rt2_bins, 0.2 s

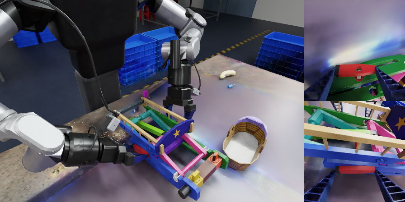R 388 -105 42, 15 87 -48, 94 3 34, 86. L 382 97 41, 35 -23 -91, 94 1 35, 86. Camera 720 -321 550, -61 51 -60, 64 77 0

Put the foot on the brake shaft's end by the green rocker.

0 128 128 128 128 128 128 144 128 127 128 128 128 128 143
